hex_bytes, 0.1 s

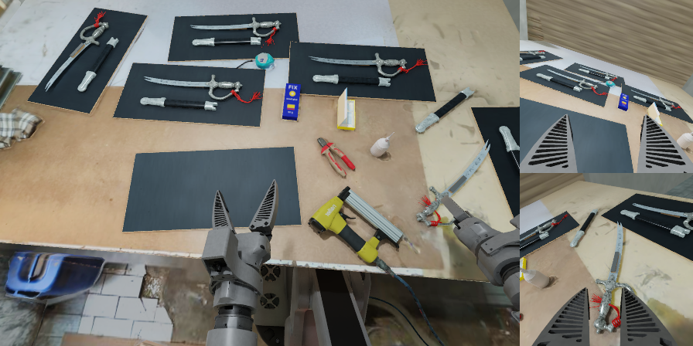R 494 631 155, 25 71 66, 78 25 -57, 56. L -41 515 167, 3 36 93, 95 -29 8, 119. Camera 719, -2 93 38, 100 2 0

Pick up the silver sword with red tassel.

7E27FC8107E480381889980080080080080080001D
